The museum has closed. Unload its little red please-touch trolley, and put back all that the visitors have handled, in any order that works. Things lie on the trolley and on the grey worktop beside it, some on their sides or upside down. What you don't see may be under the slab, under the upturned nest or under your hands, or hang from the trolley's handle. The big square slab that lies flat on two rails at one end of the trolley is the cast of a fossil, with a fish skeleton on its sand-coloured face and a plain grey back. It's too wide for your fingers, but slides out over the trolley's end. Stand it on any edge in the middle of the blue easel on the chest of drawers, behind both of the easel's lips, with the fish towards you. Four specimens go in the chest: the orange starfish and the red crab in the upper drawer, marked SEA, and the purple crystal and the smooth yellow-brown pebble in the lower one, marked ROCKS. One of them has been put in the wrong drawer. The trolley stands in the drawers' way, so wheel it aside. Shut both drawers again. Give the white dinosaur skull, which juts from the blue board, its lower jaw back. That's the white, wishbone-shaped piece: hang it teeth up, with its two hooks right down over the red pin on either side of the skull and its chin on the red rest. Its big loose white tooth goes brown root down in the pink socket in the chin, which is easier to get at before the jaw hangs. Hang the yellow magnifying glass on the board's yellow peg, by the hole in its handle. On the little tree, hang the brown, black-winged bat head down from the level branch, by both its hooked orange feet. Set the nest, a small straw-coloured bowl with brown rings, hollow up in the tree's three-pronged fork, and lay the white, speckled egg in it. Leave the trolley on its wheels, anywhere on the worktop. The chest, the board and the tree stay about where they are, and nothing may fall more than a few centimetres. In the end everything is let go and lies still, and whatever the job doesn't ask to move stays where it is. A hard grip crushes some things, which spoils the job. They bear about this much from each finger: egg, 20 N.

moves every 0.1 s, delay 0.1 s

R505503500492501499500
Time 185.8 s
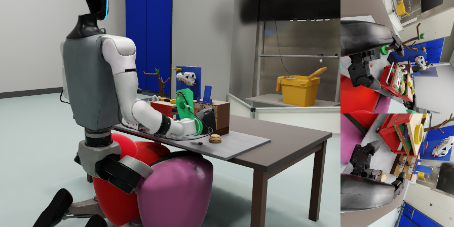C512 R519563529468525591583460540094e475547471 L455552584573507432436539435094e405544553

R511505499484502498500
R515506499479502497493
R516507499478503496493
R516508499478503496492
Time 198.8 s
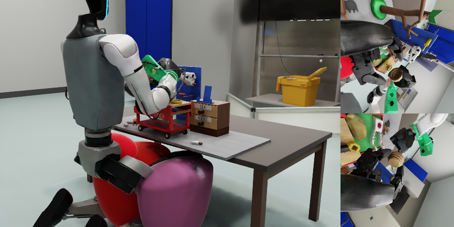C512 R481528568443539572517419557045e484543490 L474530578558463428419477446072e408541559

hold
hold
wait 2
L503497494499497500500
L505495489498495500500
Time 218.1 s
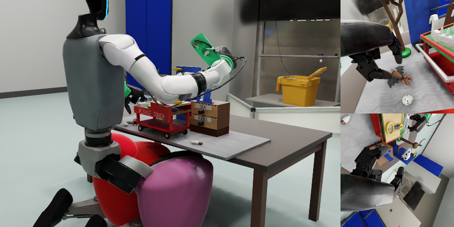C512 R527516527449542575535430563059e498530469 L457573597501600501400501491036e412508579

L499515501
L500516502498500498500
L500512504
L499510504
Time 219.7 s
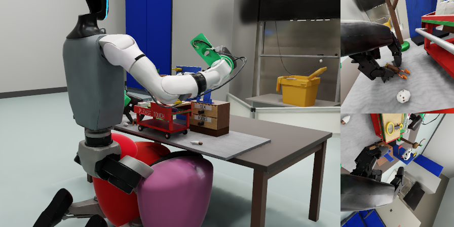C512 R527516527449542575535430563059e498530469 L457583597503600497400503491019e416517577

L499501500500500500488
L499501500500500500489
L499501500500500500489
hold
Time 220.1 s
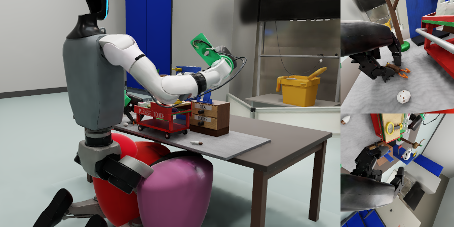C512 R527516527449542575535430563059e498530469 L457583597504600497400503491016e416516577

L499489500
L499477499
L503473497498497497490
L505476499496493493490
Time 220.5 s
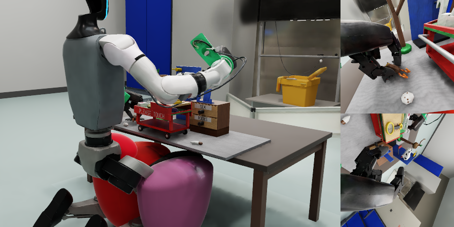C512 R527516527449542575535430563059e498530469 L457580598503600498401503490016e414514578

L507482501494488488490
L510484505494485485490
L510486506494484483490
L509486507494484483490
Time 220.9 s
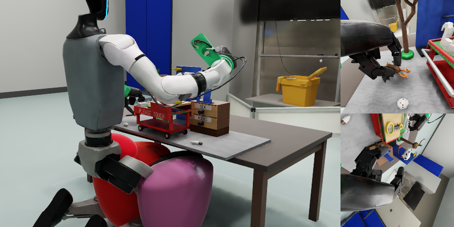C512 R527516527449542575535430563059e498530469 L458574598516598493404514476016e410510578

L509485507494484483490
L510485507493484483490
L510485507493483483490
L509485508494483483490
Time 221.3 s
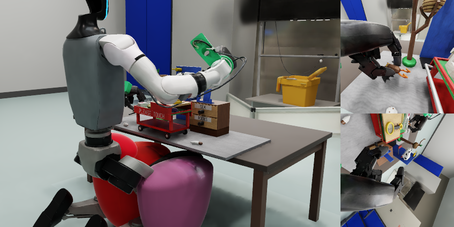C512 R527516527449542575535430563059e498530469 L460570600535593490414527456016e408512578

L509484508494483483490
L508485508494484483490
L508485507494484483490
L508485507494484482490
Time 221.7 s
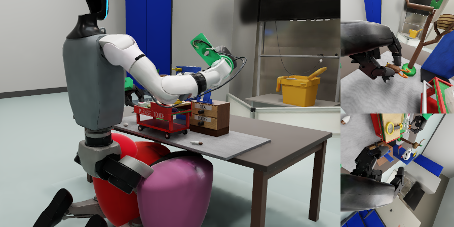C512 R527516527449542575535430563059e498530469 L462567602553585492431537437016e406513577

L510484505494484482490
L510484506494484482490
L509484506494484483490
L509485506493484483490
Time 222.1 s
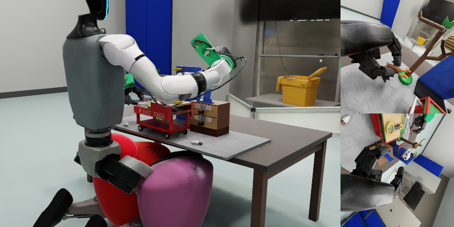C512 R527516527449542575535430563059e498530469 L465563604569573498453542423016e406515576

L509485505493485482490
L509485505493485482490e499511496
L508484506494484482490
L510483506495484482490
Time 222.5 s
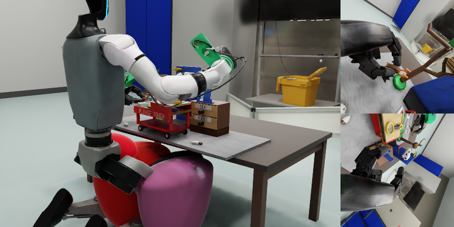C512 R527516527449542575535430563059e498530469 L467561606580559507477541412016e406518575

L510482507495484483490
L508484506494484483490
L507484506494484483490
L508484505494485482490
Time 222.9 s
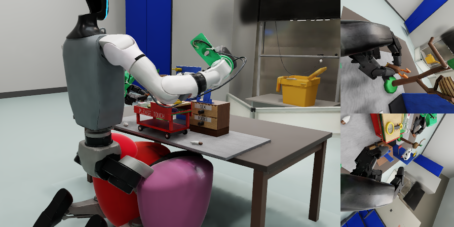C512 R527516527449542575535430563059e498530469 L469557608587545520503536407016e407522574

L508484506494485482490
L507484506494485482490
L506484507494484483490
L506484507494484483490
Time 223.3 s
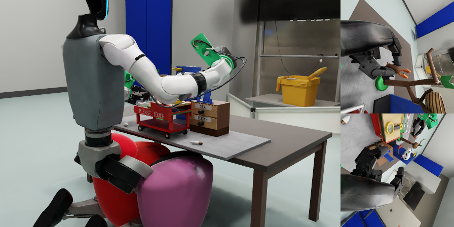C512 R527516527449542575535430563059e498530469 L472553610589533532524526407016e410525573

L506485507494484483490
L507483507495484483490
L507482507495484483490
L507482507495484483490e516511492
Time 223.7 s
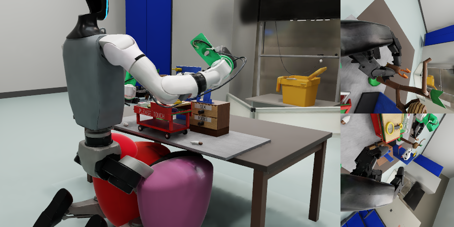C512 R527516527449542575535430563059e498530469 L473550612584519550549510413016e415528571

L505486505498490488490e510509494
L503488503501496494490
L501490503504500498490
L503492500503501498490
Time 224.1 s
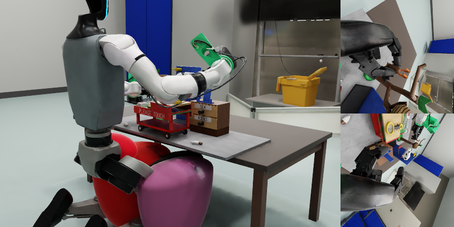C512 R527516527449542575535430563059e498530469 L474548614579513559560500420016e418531570

L503492499503501498490
L503493498502501498490
L503494498
L502496499
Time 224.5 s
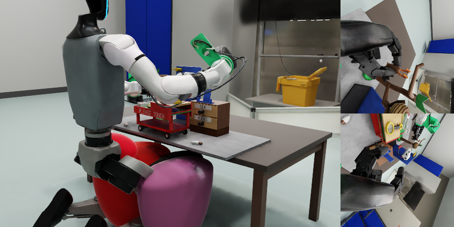C512 R527516527449542575535430563059e498530469 L475546614580512559560500420016e418531570

L501498500
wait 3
L501496501501500500490
L501492501502499499490
L502489501502498498490
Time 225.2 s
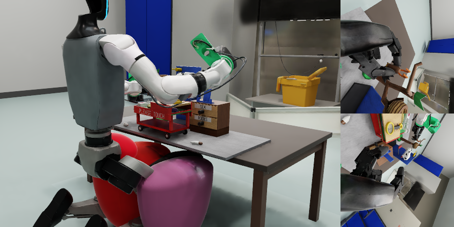C512 R527516527449542575535430563059e498530469 L475545614580510559560501420016e418531570

L502488502502498498490
L501488502502497498490
L501489502502498498490
L501490501502498498490
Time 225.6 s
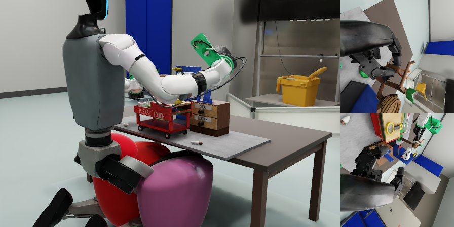C512 R527516527449542575535430563059e498530469 L475542615578507562562501422016e419530570

L500491500502498498490e500506496
L499492499502498497490e499508494
L499492499503499497490
L497493498503498498490
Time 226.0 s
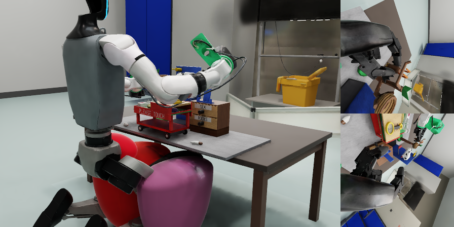C512 R527516527449542575535430563060e498530469 L475539615577504564564501423016e419532569

L497497495502498498490
L496498494502497498490
L495496496503497498490
L497497496
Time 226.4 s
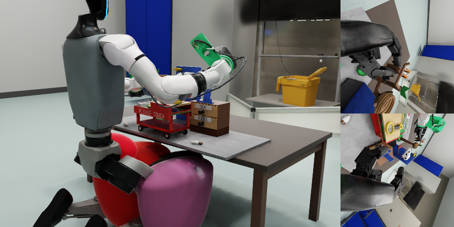C512 R527516527449542575535430563060e498530469 L474538613575500567567501425016e419535566

L499497499
L501499498
L501501498
L501501498
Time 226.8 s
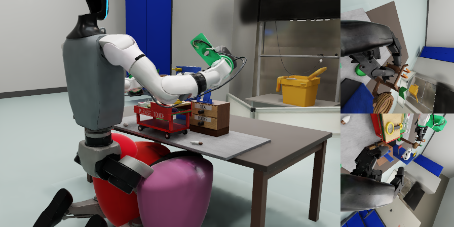C512 R527516527449542575535430563060e498530469 L473537613573498568568502427016e419537564

L501501498
L501501498
L501501499
hold
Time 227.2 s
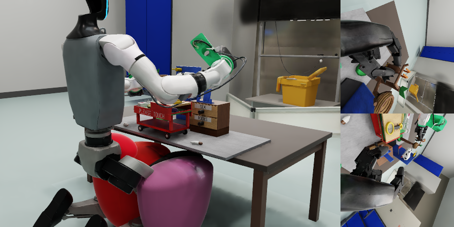C512 R527516527449542575535430563060e498530469 L473537613574499568568502426016e419537564

hold
L500502498
L500503498500498500490
L500504498
L500503500
L498503502501498500490
L499504501e505508489
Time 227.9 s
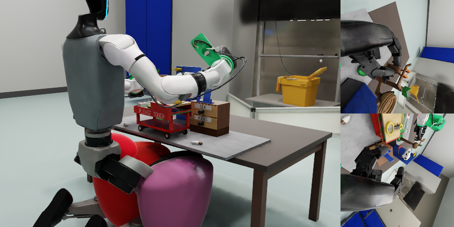C512 R527516527449542575535430563060e498530469 L473539612573499569569501427016e420538562

L499502501e504507490
L499500502
L498500502
hold
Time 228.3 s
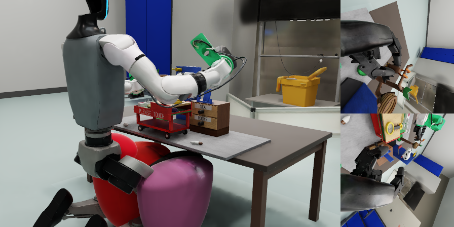C512 R527516527449542575535430563060e498530469 L473539612572498569569501428016e421540560

hold
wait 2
L500500500500499500514
L499500499500499500507
L499500499500499500518
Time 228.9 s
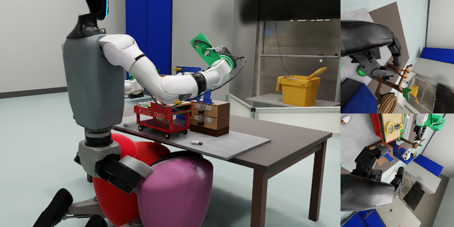C512 R527516527449542575535430563060e498530469 L473539612572498569569501428016e421540560

L499500499500500500516e502506491
L500499499500500500513e502506491
L500498500501500500510
L493497496502500500508
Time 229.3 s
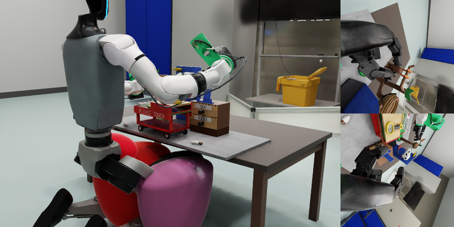C512 R527516527449542575535430563060e498530469 L473540612572499570570501428024e421542557

L489499489501500500506
L488499486500501499506
L494497490500501499505e495509485
L495498492500501500505e499509483
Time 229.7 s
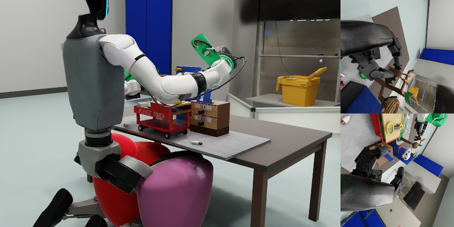C512 R527516527449542575535430563060e498530469 L469540609572499570570501428026e417543555

L493498494501499500505
L491497495502499501505
L494498494501500500505
L494499493500500500505e500506484
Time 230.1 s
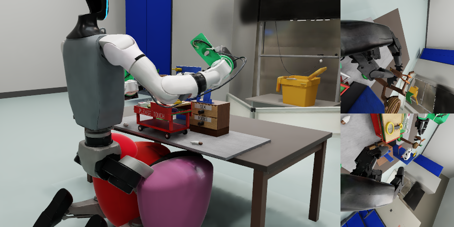C512 R527516527449542575535430563060e498530469 L467540607572498570570501428027e416546551

L494500493500500500505e501507481
L494499495
L495497499
L499499498
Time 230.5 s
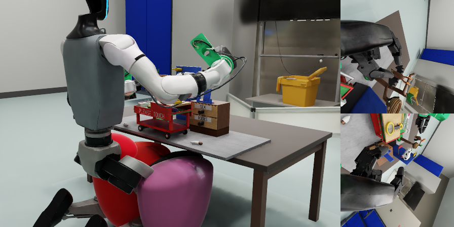C512 R527516527449542575535430563060e498530469 L465540605571498570570501429027e416547547

hold
hold
hold
hold
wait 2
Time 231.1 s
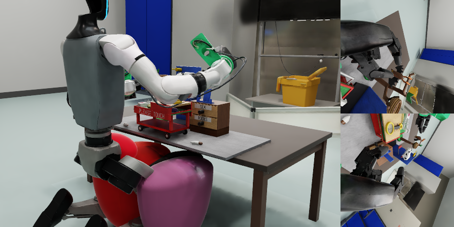C512 R527516527449542575535430563060e498530469 L465540604571498570570501429027e415547546

hold
L498505498500505506500
L496509495500510512500
L495512493500514516500
L498512491499515516500e480499496
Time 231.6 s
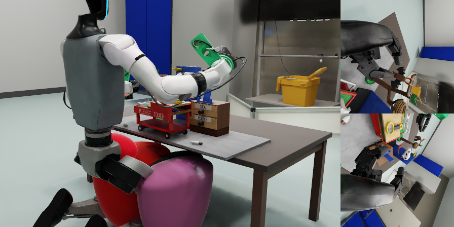C512 R527516527449542575535430563060e498530469 L463542604576505565565509424027e411547546

L498513491499515516500e482498496
L496512493501514517500
L494510495502514517500
L495511494501514517500
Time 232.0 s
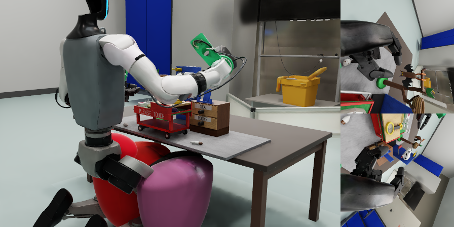C512 R527516527449542575535430563060e498530469 L462547601584521550547520414027e404546546

L496512492500514516500
L495513492500514516500
L495513492500514516500
L495513493500514517500
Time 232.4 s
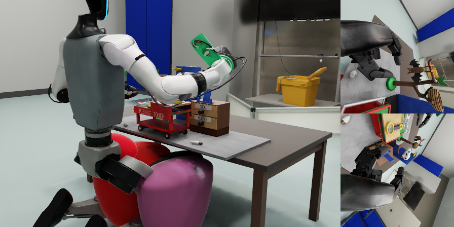C512 R527516527449542575535430563060e498530469 L460551598586538535526529408027e397542549

L495513493500513517500
L493513493500513517500
L493513494501513517500
L493512494501513517500
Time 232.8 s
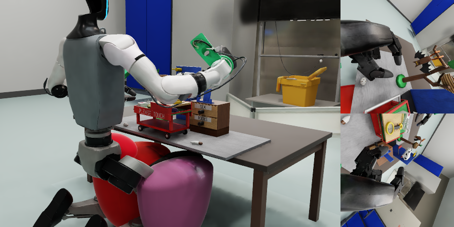C512 R527516527449542575535430563060e498530469 L459556594581555521503532405027e392538553

L493513494501513517500
L493513495501513517500
L493513495501513517500
L493512496502513517500
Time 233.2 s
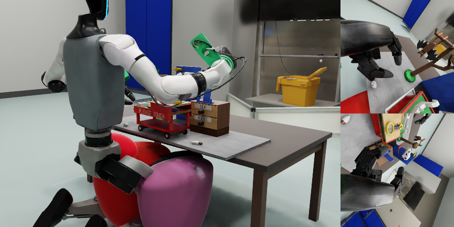C512 R527516527449542575535430563060e498530469 L456561591571570508479531407027e389533557

L492512496502513517500
L492512496502513517500
L492512496502513517500
L492512496502513517500
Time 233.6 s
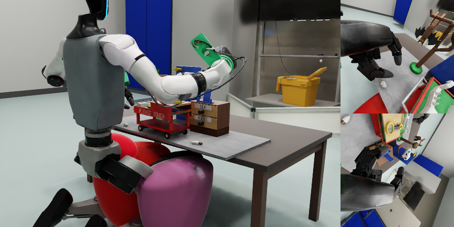C512 R527516527449542575535430563060e498530469 L454565588555583497458525413027e388528561

L492511497502513517500
L492512497502513518500
L493508500501508512500
L493508501501506511500
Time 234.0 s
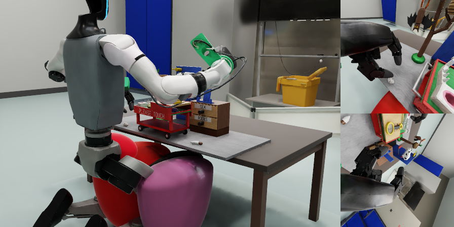C512 R527516527449542575535430563060e498530469 L452569585537592490439516423027e389524565

L493507502502506510500
L494507503503507511500
L494504504502504508500
L494504504502503507500
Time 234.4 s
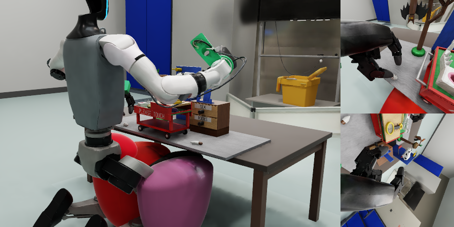C512 R527516527449542575535430563060e498530469 L451572583525596487430509429027e391522567

L494504504502504508500
L495504504503506509500
L495504505503505509500
L495503506502502506500
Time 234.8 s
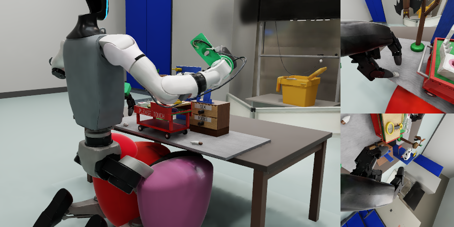C512 R527516527449542575535430563060e498530469 L450574582516598486424503435027e392521568

L496501507502499503500
L497499507
L498498508
L499497507
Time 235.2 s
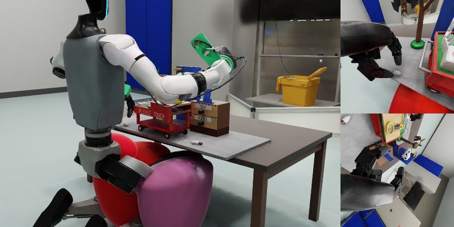C512 R527516527449542575535430563060e498530469 L449575582511598486423500437027e392521569

L499497507
L499497507
L500498505
L500499503
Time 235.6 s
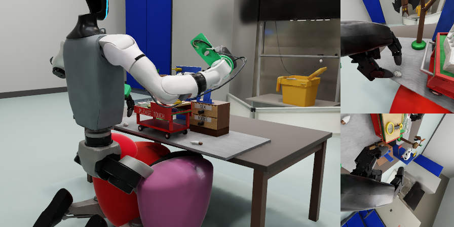C512 R527516527449542575535430563060e498530469 L449575583511599487423501436027e392521569

hold
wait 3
L500508499
L501514498
L501517497
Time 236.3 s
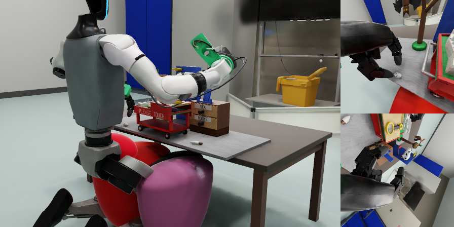C512 R527516527449542575535430563060e498530469 L449575584512599488424501435027e392521569

L499516496499500501500
L499513497
L500512497
L500511497
